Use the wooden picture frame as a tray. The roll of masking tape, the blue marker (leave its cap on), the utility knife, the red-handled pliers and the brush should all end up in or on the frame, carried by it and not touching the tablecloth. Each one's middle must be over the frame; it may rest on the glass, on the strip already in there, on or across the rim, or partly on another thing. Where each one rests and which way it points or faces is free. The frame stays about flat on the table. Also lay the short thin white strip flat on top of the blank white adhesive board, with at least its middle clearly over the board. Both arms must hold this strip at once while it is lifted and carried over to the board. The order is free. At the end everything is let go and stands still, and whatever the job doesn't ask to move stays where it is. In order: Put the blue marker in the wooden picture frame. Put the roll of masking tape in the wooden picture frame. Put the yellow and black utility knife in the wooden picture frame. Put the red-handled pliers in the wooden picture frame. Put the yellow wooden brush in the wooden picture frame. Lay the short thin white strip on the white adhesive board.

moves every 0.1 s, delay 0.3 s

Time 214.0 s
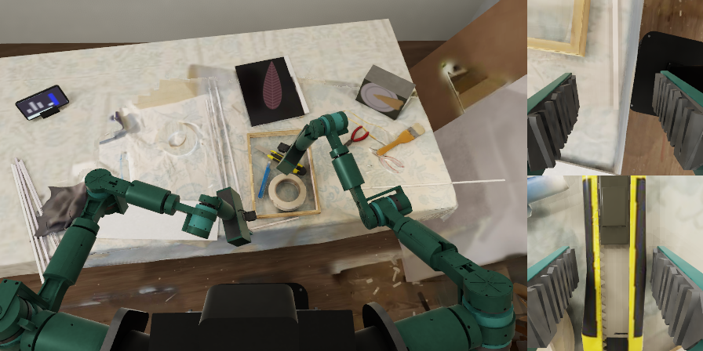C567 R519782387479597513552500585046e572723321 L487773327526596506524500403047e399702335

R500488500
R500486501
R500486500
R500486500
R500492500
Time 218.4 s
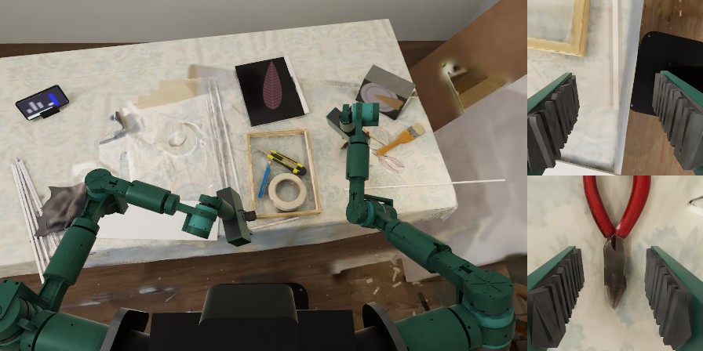C567 R578779407527593524566500425038e563718321 L487773327526596506524500403047e399702335

R500504500
R500503500
R501503500e508503502
R500503500e508503502
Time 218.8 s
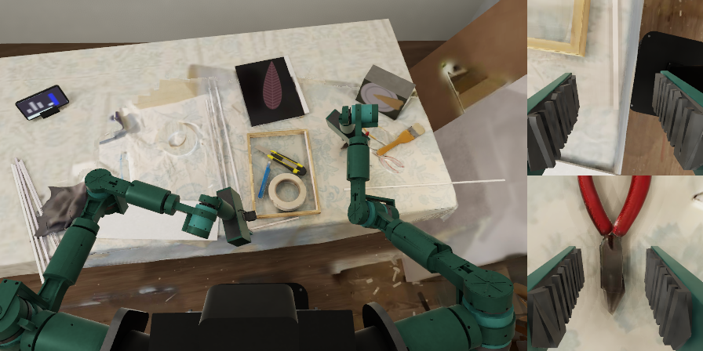C567 R578781407527593523566499425038e564719321 L487773327526596506524500403047e399702335

R501503500
R500503500
R500503500
R500503500
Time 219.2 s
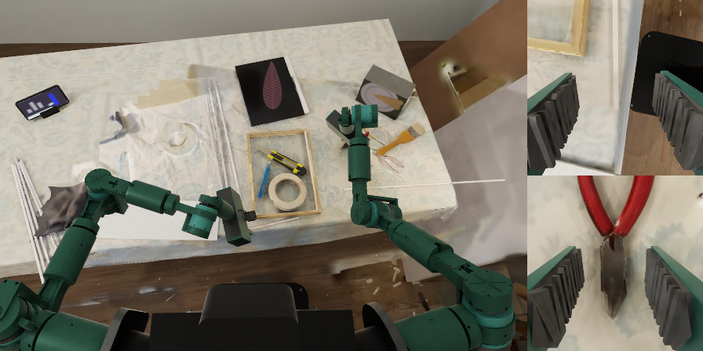C567 R578782407527593523566499425038e566720321 L487773327526596506524500403047e399702335

R500502500
R500502500
R500502500e507502502
R500502500e507502502
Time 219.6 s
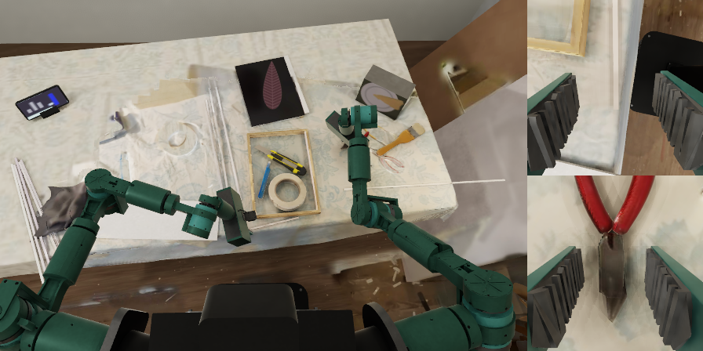C567 R578783407527593523566499425038e566721321 L487773327526596506524500403047e399702335

R501503500
R501503500
R500502500
hold
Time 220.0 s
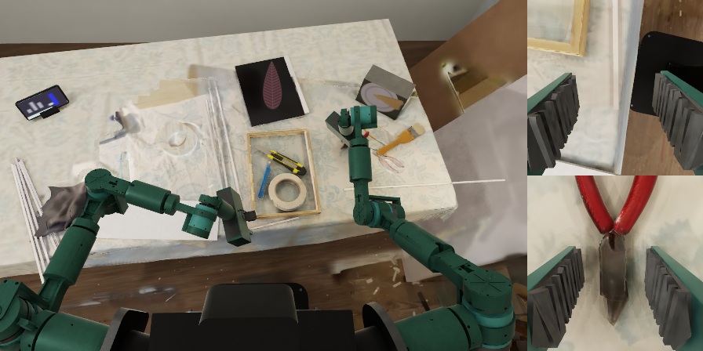C567 R578784407527593523566499425038e568721321 L487773327526596506524500403047e399702335

hold
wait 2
R500500500500501500469
R500500500500501500469
R500497500500500500478
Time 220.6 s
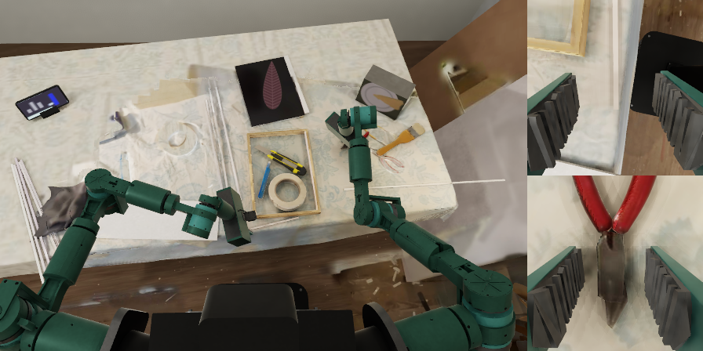C567 R578784407527593523566499425038e568721321 L487773327526596506524500403047e399702335

R500497500500500500488
R500499500500500500489
R500500500500500500489
R500494500
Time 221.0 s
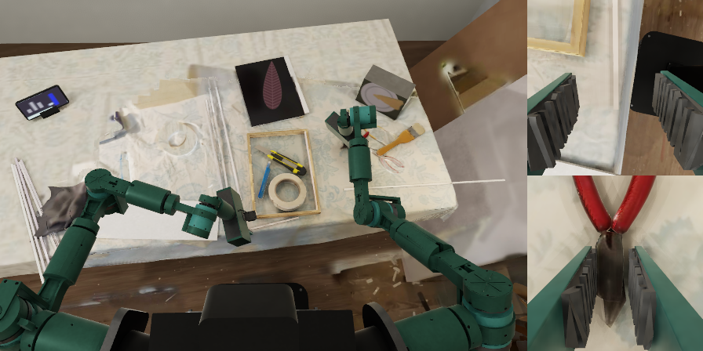C567 R578784407527593523566499425019e568721321 L487773327526596506524500403047e399702335

R500488500
R500486500
R500485500
R500485500
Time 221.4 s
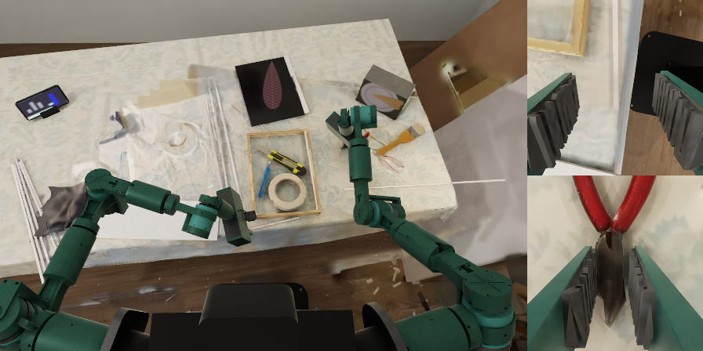C567 R578782407527594523566499424019e568721321 L487773327526596506524500403047e399702335

R500491500
R500498500
hold
hold
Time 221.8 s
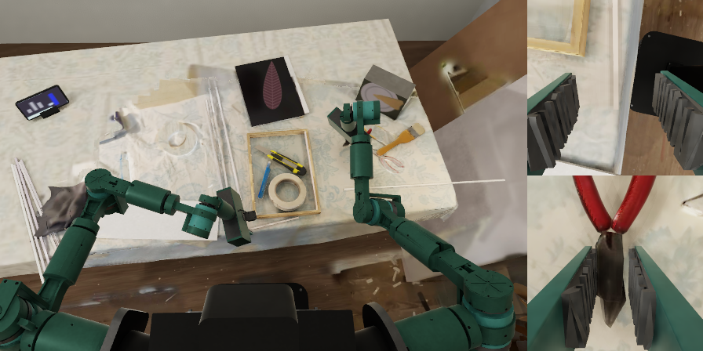C567 R579777407527593523565499424019e567720322 L487773327526596506524500403047e399702335

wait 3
R498499501500498500490e501499501
R493498504500494501490e502499502
R487496508500489501490e504499503
R480495511500484501490e507498504
R475493512500479501490e508498505
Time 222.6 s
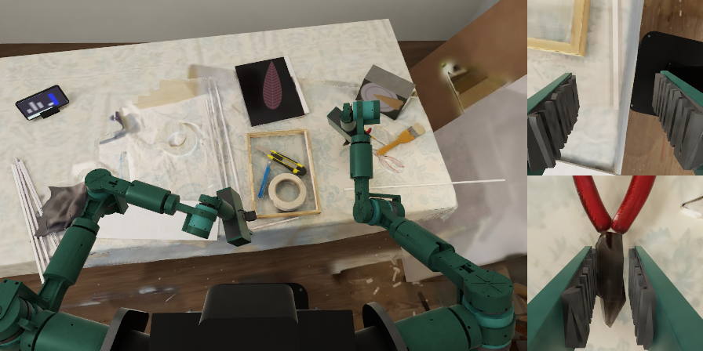C567 R577777407526594523569499427019e568719322 L487773327526596506524500403047e399702335

R470492513500475501490e510498506
R466492512500471501490e512497506
R464492509500469501490e513497506
R463493505500467500490e514497506
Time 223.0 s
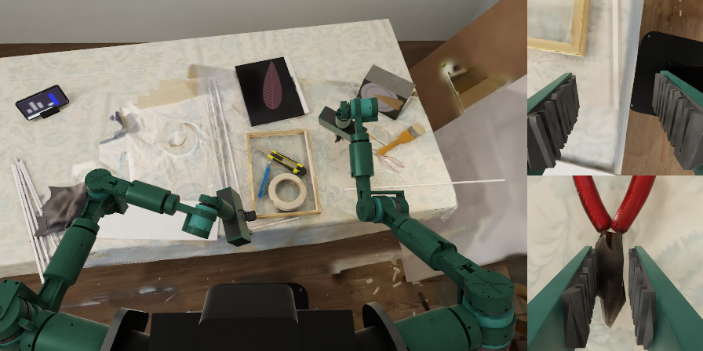C567 R566774412516594529587500451019e571719324 L487773327526596506524500403047e399702335

R463494502500465500490e515497507
R464496498501465500490e516497507
R466498494501465499490e517497506
R469500489500465499490e516496506
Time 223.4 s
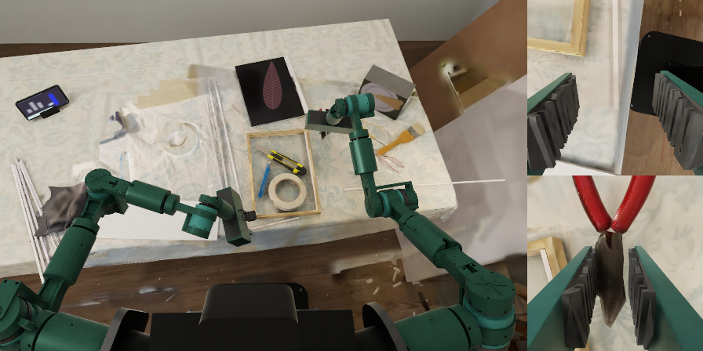C567 R550772414499595532600501500019e576717327 L487773327526596506524500403047e399702335

R473500487500467500490e516495506
R476501485500469500490e516496506
R481502484501471500490e516496505
R484503483501474500490e515497504
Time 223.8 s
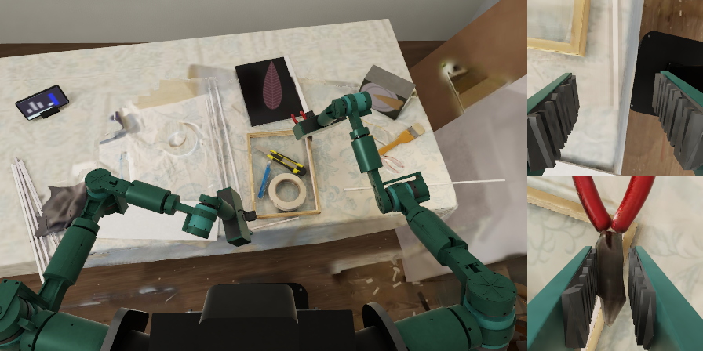C567 R537771410483594528586501550019e583716329 L487773327526596506524500403047e399702335

R488504484500477500490e513496504
R491503486500480501490e511496503
R494502489500485501490e510497502
R496502491500490501490e507498502
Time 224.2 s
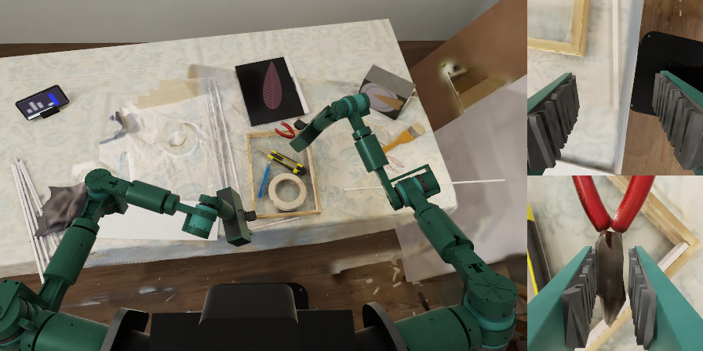C567 R529773402473594520560500580019e589714331 L487773327526596506524500403047e399702335

R498500495500494501490e504499501
Re501500500
hold
hold
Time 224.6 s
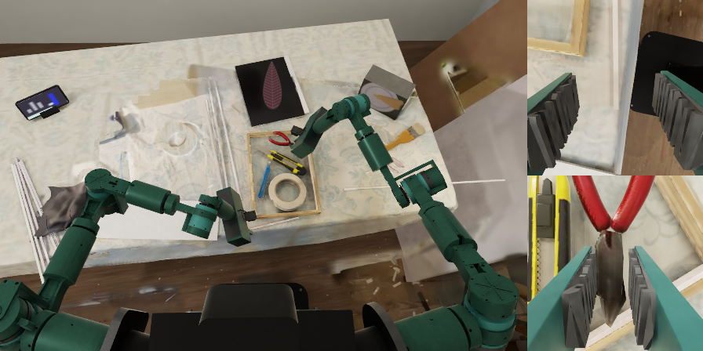C567 R528773399469594515545501589019e591713332 L487773327526596506524500403047e399702335

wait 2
R499504499
R500507498
R500508498
R500507499500499500490
R500506499
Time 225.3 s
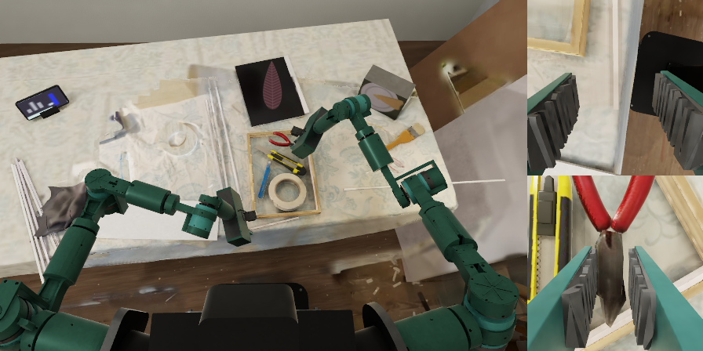C567 R528775399469594515545501589019e592714332 L487773327526596506524500403047e399702335

R500505499
R500505500
R500505500
R500504500
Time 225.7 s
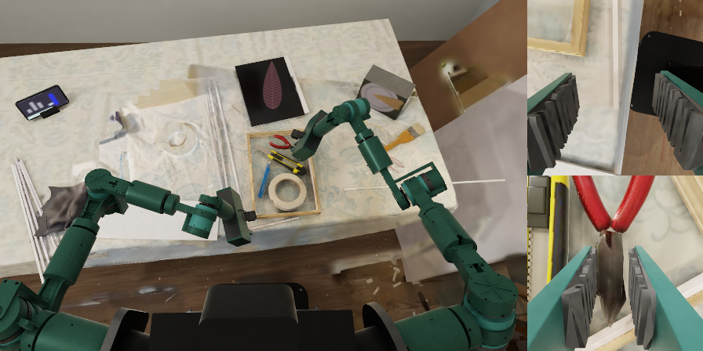C567 R528777398469594514544501590019e592715331 L487773327526596506524500403047e399702335

R500504500
R500503501
R500503500
R500503500
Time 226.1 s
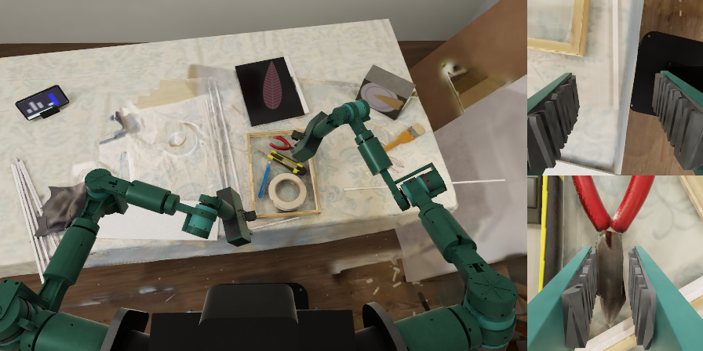C567 R529779398469594514545501590019e592716331 L487773327526596506524500403047e399702335

R500502500
R500502500
R500503500
R500502500
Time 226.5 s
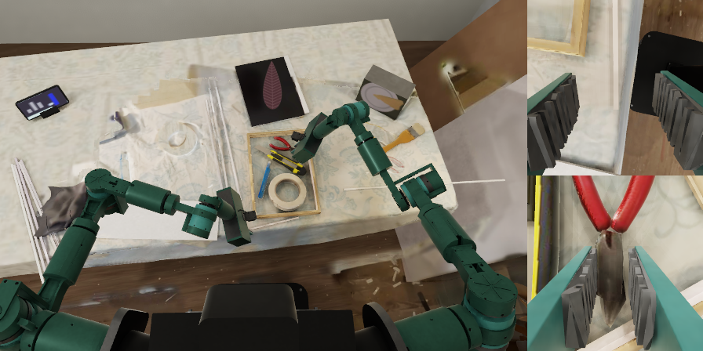C567 R529780398469594514544501590019e592716330 L487773327526596506524500403047e399702335

R500502500
R500503500
R500503500
R500502500
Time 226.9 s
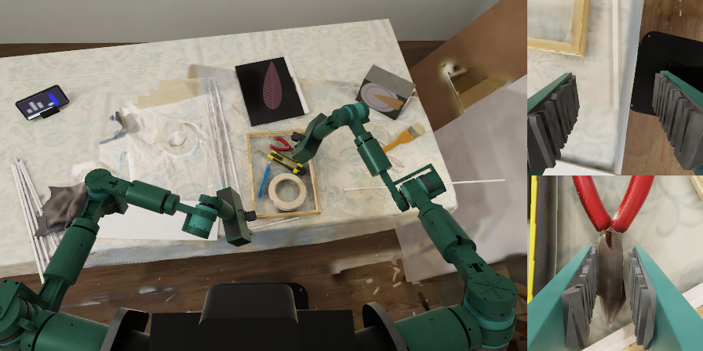C567 R529781398469594514544501590019e592716330 L487773327526596506524500403047e399702335

R500502500
hold
hold
hold
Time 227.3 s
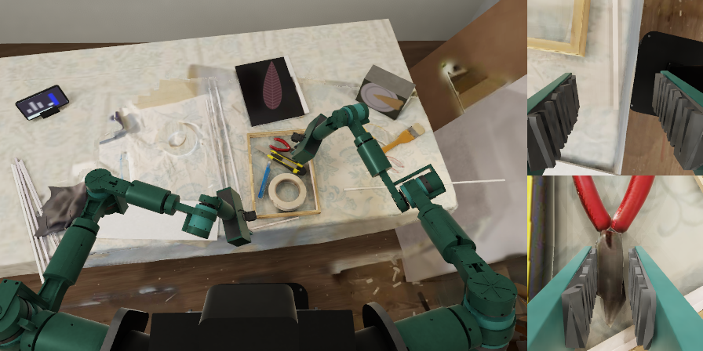C567 R529782398469594515544501590019e592717330 L487773327526596506524500403047e399702335

hold
hold
R500501500500500500514
R500501500500500500510
R500500500500500500505
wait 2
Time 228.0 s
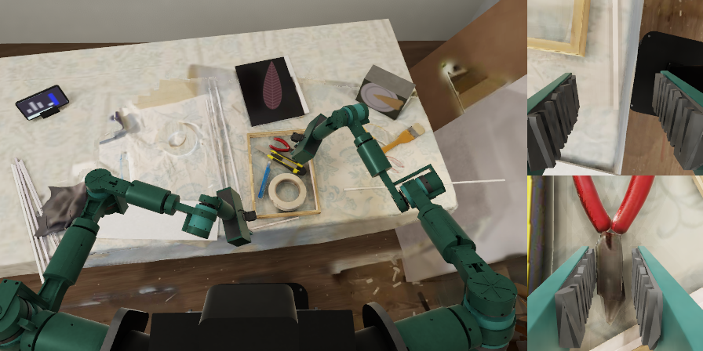C567 R528782398469594515544501590030e592717330 L487773327526596506524500403047e399702335

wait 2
R500494500
R500488500
R500486500
R500486500
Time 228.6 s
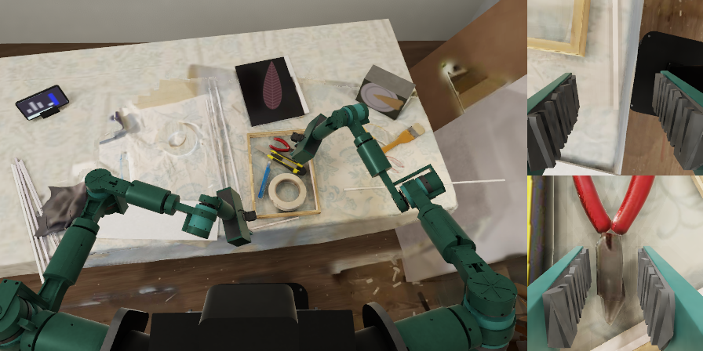C567 R528782398469594515544501590029e592716330 L487773327526596506524500403047e399702335

R500486501
R500491501
R500497500
hold
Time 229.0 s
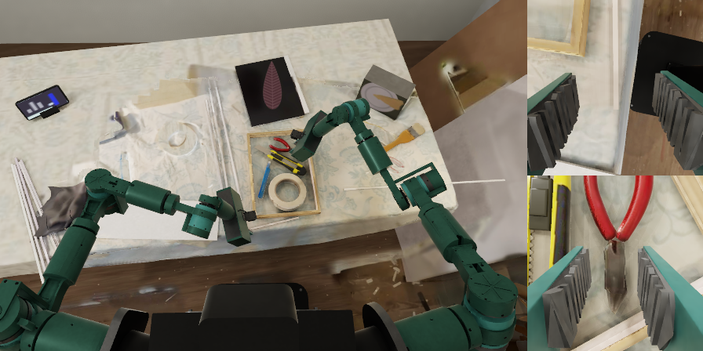C567 R528776398468594515544501590029e592715331 L487773327526596506524500403047e399702335

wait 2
R502500502500502500500e499500500
R506498508500507499500e499501499
R512495515501513499500e497502499
R520493522501519500500e497504498
